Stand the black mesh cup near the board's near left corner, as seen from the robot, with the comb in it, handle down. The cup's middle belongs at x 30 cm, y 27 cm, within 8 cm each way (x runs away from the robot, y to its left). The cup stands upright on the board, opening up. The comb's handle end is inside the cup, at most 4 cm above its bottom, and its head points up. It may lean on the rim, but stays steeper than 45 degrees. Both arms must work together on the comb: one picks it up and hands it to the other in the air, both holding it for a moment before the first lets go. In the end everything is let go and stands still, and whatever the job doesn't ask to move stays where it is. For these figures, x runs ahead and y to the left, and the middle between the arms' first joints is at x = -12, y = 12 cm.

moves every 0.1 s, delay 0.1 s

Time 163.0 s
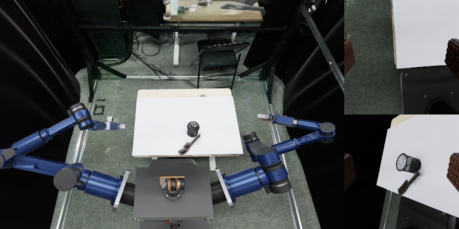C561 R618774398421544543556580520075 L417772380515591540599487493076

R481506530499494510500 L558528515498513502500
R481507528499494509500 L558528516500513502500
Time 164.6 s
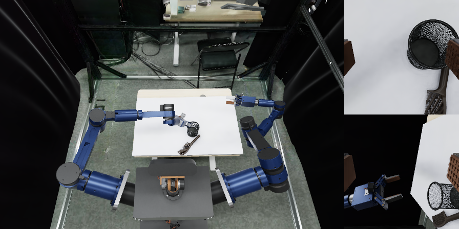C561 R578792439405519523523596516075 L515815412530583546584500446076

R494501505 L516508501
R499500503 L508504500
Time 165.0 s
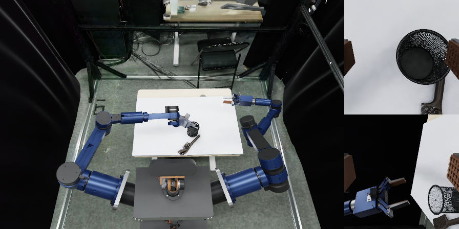C561 R575793441404519521523596515075 L520818413531582548583500444076

R502499500
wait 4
L501506501500500500468
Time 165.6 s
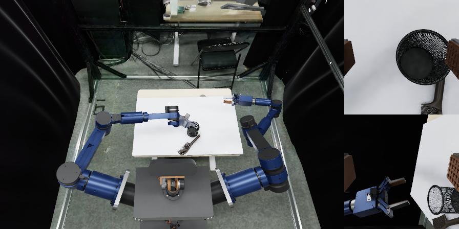C561 R575793441404519522523596516075 L520818413532582548583500444076

L502511503500500500468
L503523505500500500477
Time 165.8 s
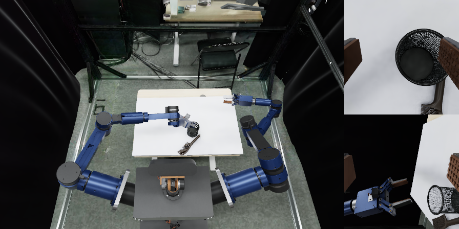C561 R575793441404519522523596516075 L521820414532582547583500444057

L504533507
R495502503 L503538505
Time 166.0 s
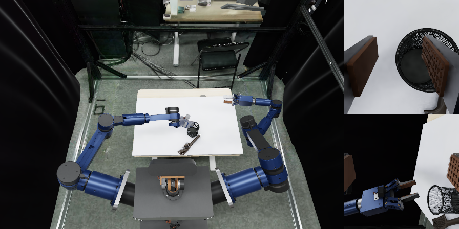C561 R575793441404519522523596516075 L522825416532582548583500444041

R490504506500500501500 L503539504500500499500
R480507512499500502500 L502532501
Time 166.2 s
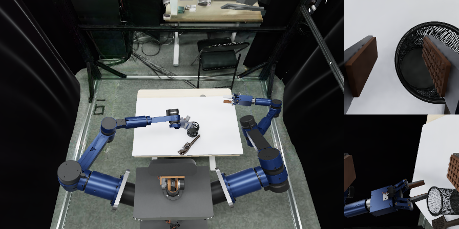C561 R574794442404519522523596516075 L522833417532582548583500444042

R471511517 L500525499
R457514521498501502500 L500516499
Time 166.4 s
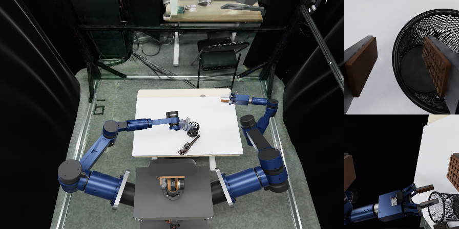C561 R569796445404518522522596515075 L523840417533582548583500444042

R446517525497501502500 L500509499
R442517523498501501500 L500504500500500500479
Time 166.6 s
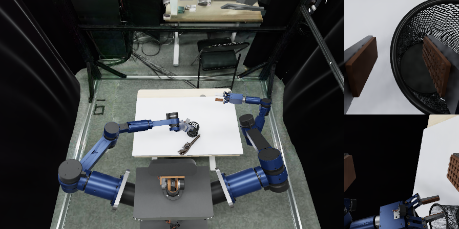C561 R559799450404518523521597513075 L523843417533582548583500444042

R443516522498502501500 L500501500500500500479
R440516521498503501500 L500500500500500500474
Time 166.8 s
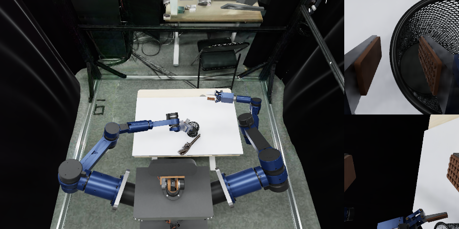C561 R546803456405518524521597511075 L523843417533582548583500444027

R440515520498504501500 L500500499500500500488
R441514519497506500500 L500499500500500500485
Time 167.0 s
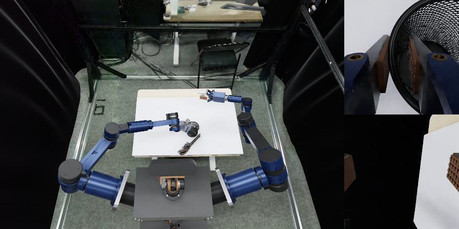C561 R533807460405518527521597509075 L523843417533582548583500444014

R441513517496506500500 L500498500500500500486
R440515514495508498500 L498488500500500500487
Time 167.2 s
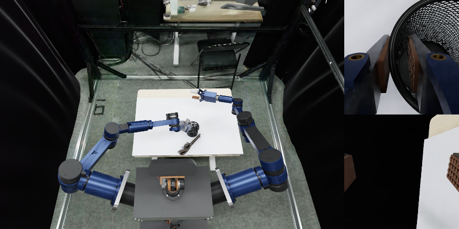C561 R520811465407519532522597506075 L523843417533582548583500444014

R442515510494509497500 L497480500
R458513501493510495500 L485477499500500500488
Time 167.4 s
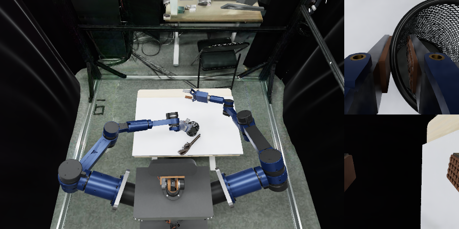C561 R507815468410522537524597500075 L522840417533582548583500444012

R472509490491509494500 L472478497500500500489
R486506480490509491500 L455487497501500500489
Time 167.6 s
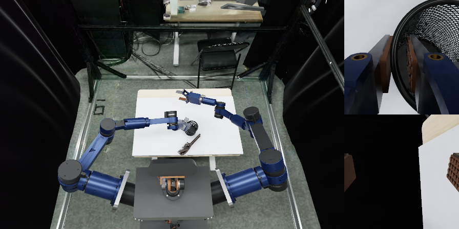C561 R498818467414529542529596492075 L518836416533582547583499444012

R496503472490508490500 L443496495
R506500461488508487500 L437501494
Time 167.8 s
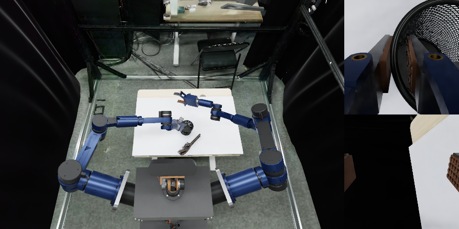C561 R496820462420539546535592483075 L508833415533581548583500443012

R513498451486508485500 L435503494
R519495446485507483500 L435503494
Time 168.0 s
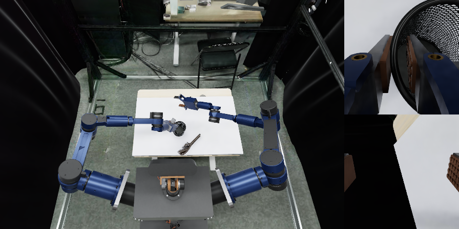C561 R498821452429553546544585471075 L495833413533581548582500443012

R522495442484507481500 L434503494
R524495440482507480500 L434503493
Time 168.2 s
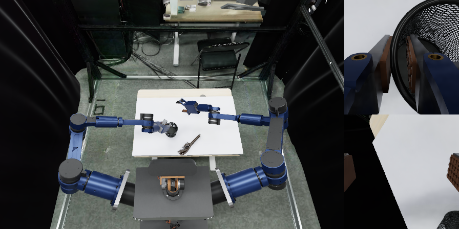C561 R504821440441568542554573458075 L481834411533581548583500443012

R524497440482505479500 L434503493
R526502443483504480500 L441503494
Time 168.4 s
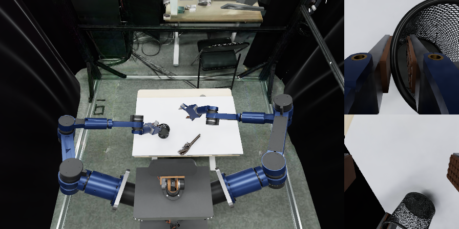C561 R511821427456583534563556446075 L467835409533581548583500444012

R526507444483503480500 L449503495
R527515445484503481500 L466502497
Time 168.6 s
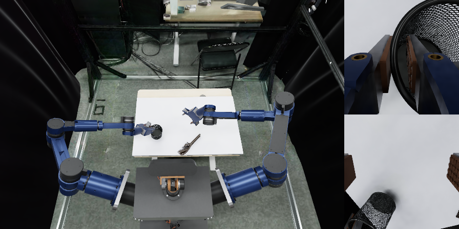C561 R518822415472593524568537437075 L455835408533581548583500444012

R526520447485502483500 L480501499
R521521457487501487500 L492500499
